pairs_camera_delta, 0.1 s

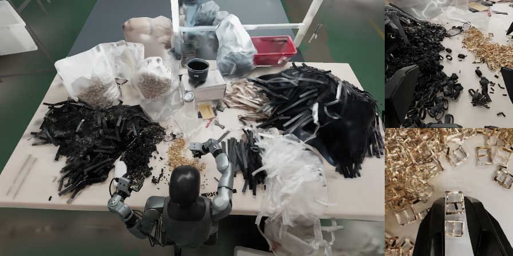R 15 164 1223, -57 44 70, 3 -84 54, 18. L -290 250 1030, 39 -61 69, 91 35 -21, 82. Camera 1159, 1 -53 -85

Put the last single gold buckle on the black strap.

R: position x=+0 y=+0 z=+0 rotation rx=+0.4 ry=-0.4 rz=+0.3 grip=-7 | L: position x=+0 y=+0 z=+0
